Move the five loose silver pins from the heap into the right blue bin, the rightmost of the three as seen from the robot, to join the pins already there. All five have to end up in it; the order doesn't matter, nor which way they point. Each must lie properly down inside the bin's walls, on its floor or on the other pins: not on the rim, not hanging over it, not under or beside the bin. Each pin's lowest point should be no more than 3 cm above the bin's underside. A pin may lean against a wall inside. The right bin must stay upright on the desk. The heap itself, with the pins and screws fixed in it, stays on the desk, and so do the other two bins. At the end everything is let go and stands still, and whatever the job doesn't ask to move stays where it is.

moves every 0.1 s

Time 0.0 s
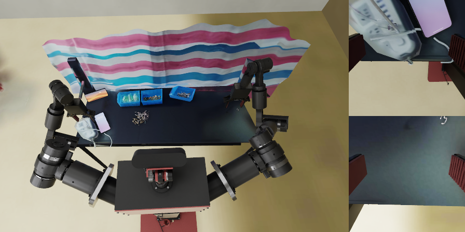C562 R590790417501600499600500505087e618757374 L369788393501600502600499501087e343761353

L509501503500499499460
L519503506500498498460
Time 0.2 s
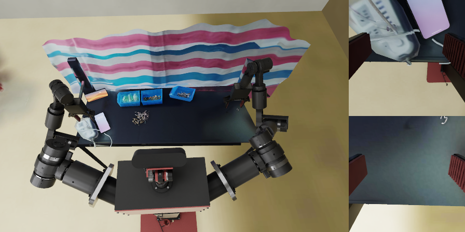C562 R590790417501600499600499505087e618757374 L370787394501600503600498502067e343760354

L539506514501497497460e508496510
L558509522502495495477e515496514
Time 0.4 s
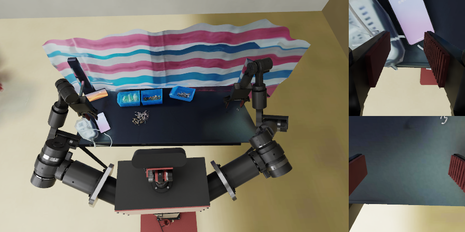C562 R590790417501600499600499505087e618757374 L380789398504600504600496506035e346760356

L562513523502495495500
L563515523501495495500
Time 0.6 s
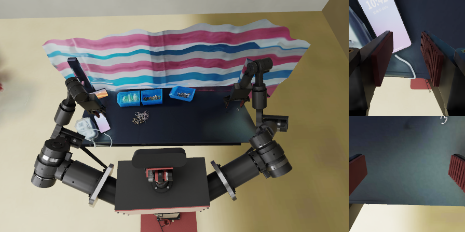C562 R590790417501600499600499505087e618757374 L392791404507600506599492511032e351760359

L563518522501495495500
L563520522502495495500
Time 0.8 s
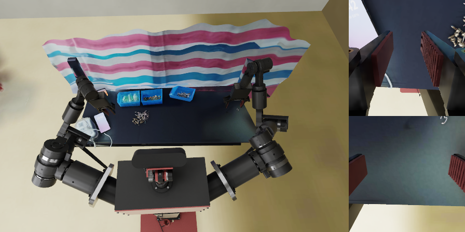C562 R590790417501600499600499505087e618757374 L404794409511599508598488515032e358761361

L562523521501495495500
L561525521501495494500
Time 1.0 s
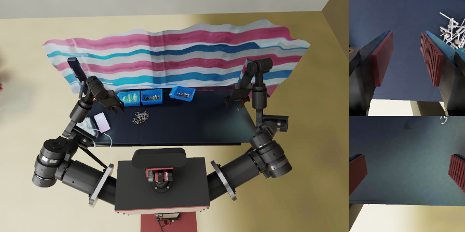C562 R590790417501600499600499505087e618757374 L417799415514598510597484519032e364762362

L550523517501495495500
L540520512501496497500
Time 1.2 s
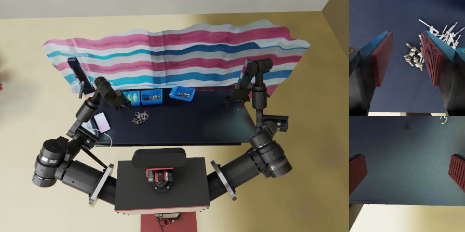C562 R590790417501600499600499505087e618757374 L424802418517598511596481522032e368763362

L527514507
L517509503500499499500
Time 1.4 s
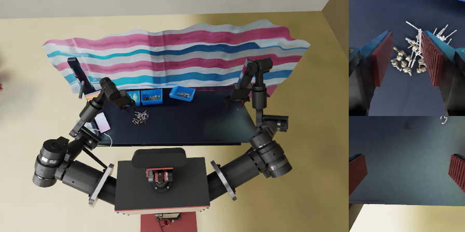C562 R590790417501600499600500505087e618757374 L431805421518598512595480524032e371763362

L509506501
L504504499
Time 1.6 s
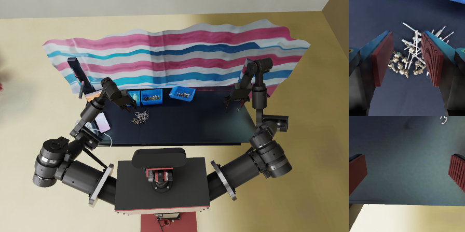C562 R590790417501600499600500505087e618757374 L432805421518598513595480524032e372763362

L502503499
L502502499
L502502499
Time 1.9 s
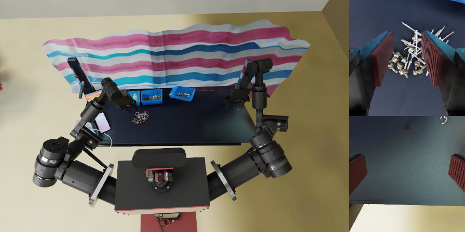C562 R590790417501600499600500505087e618757374 L432806421518598512595479524032e372763362

L501502499
hold
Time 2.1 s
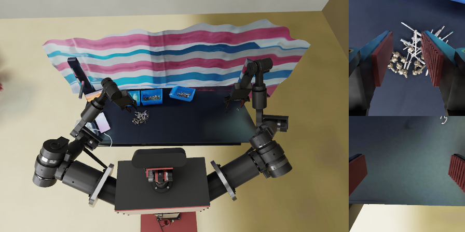C562 R590790417501600499600500505087e618757374 L432806421518598513595479524032e372763362

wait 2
L505506503
L510512506
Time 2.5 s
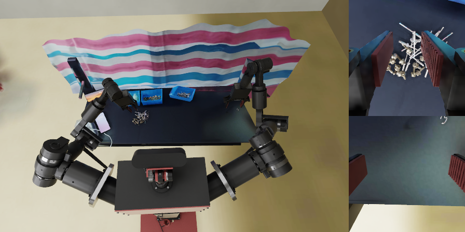C562 R590790417501600499600500505087e618757374 L433808422518598512595479524032e373764362

L511519505
L511524503
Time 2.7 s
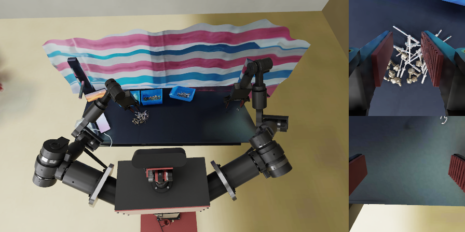C562 R590790417501600499600500505087e618757374 L436812424518597513595479524032e374764361

L507519501
L503512499
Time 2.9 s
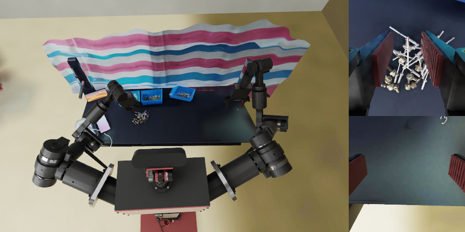C562 R590790417501600499600500505087e618757374 L437815424518598513595479524032e375765360

L501505499
hold
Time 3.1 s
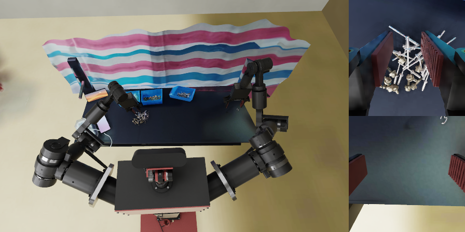C562 R590790417501600499600500505087e618757374 L437816424518598512595479524032e375765360

hold
hold
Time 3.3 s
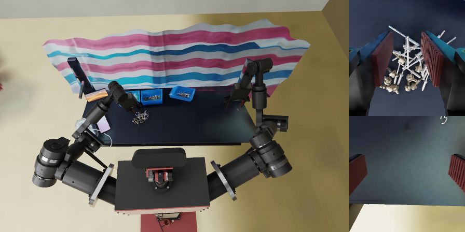C562 R590790417501600499600500505087e618757374 L437816424518598512595479524032e375765360

L500501500500500500478
L501502500500500500478
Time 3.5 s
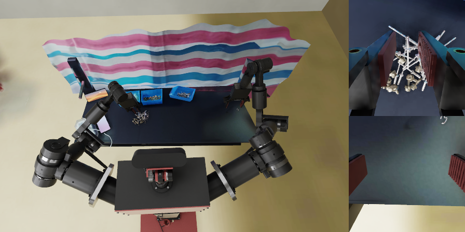C562 R590790417501600499600500505087e618757374 L437816424518598512595479524016e375765360

L502504500500500499485
L502506500
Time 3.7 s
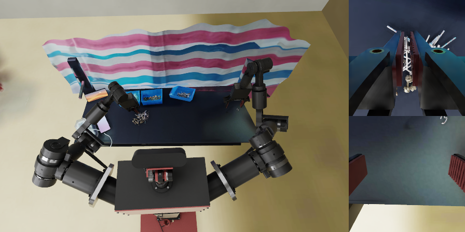C562 R590790417501600499600500505087e618757374 L438817424519597513595479524006e374766360

L501506500
L501504499
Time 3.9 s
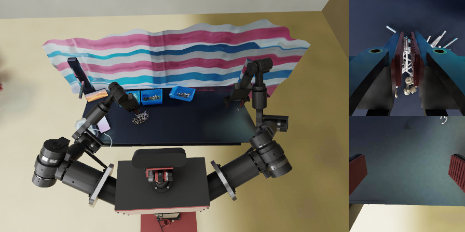C562 R590790417501600499600500505087e618757374 L438818424519597513595478524007e374766359

L501503499
hold
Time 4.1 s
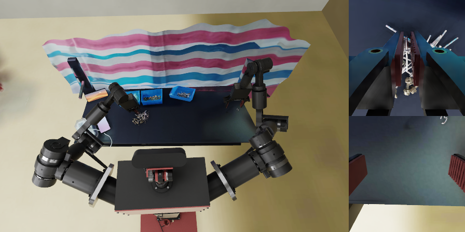C562 R590790417501600499600500505087e618757374 L438818424519597513595478524007e374766359

hold
hold
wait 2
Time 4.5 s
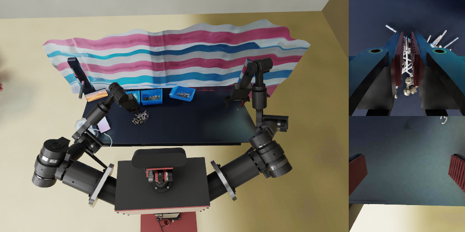C562 R590790417501600499600500505087e618757374 L438819424519597513595478524007e374766359

L500500500500500500495
L500500500500500500495
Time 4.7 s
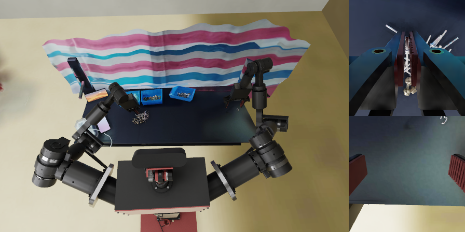C562 R590790417501600499600500505087e618757374 L438819424519597512595478524005e374766359

L500500500500500500495
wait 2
L500498500500500500506
L500496500
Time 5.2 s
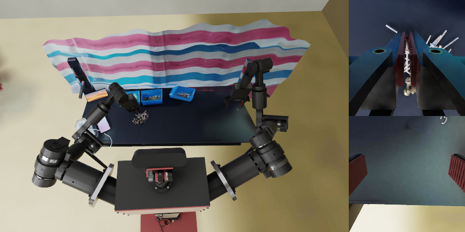C562 R590790417501600499600500505087e618757374 L438819423519597512595479524004e375766359

L500493500
L500490500
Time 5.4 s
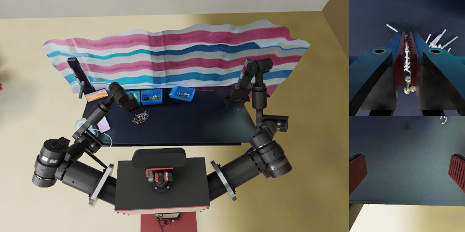C562 R590790417501600499600500505087e618757374 L438818423519597512595479524004e375766359

L500489501
L500489501
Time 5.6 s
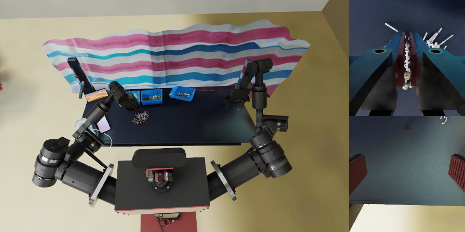C562 R590790417501600499600500505087e618757374 L439815423519597512595479524004e375765360

L500493500
L500497500
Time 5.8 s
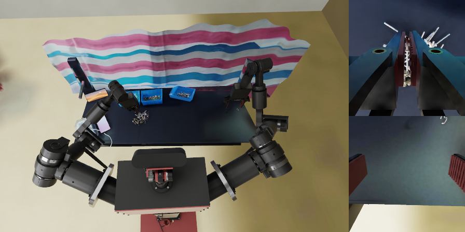C562 R590790417501600499600500505087e618757374 L439814423519597512595479524004e376765361

hold
hold
L505492502502500500500
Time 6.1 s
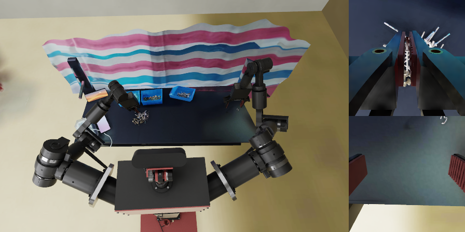C562 R590790417501600499600500505087e618757374 L439813423519597513595479524004e376765361

L510485505503501500500
L529479513505503499500
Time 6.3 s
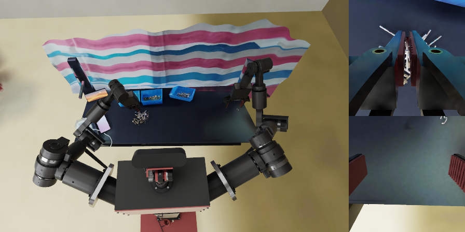C562 R590790417501600499600500505087e618757374 L442810425519597515595478523004e378763363

L545476520508504498500
L553479523509504498500
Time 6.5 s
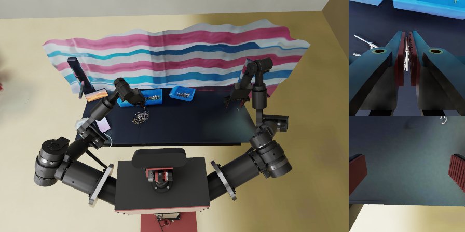C562 R590790417501600499600500505087e618757374 L452805430521596521595475518004e383760366

L555482524508504498500
L555485524508505498500
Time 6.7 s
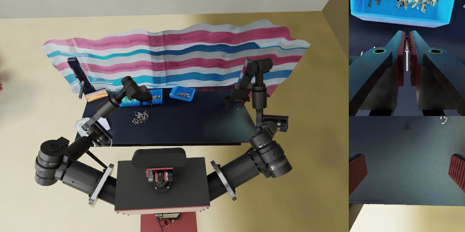C562 R590790417501600499600500505087e618757374 L463802436523594525595473514004e390757369

L555487524509504498500
L556489523509504498500
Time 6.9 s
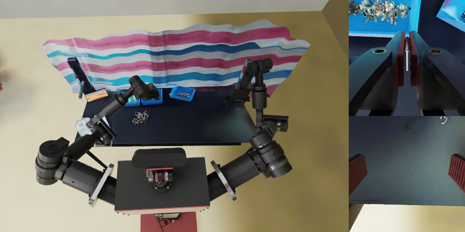C562 R590790417501600499600500505087e618757374 L474799442525592531595471510004e396753371

L556491523508504498500e524477510
L556494523508504498500e524475510
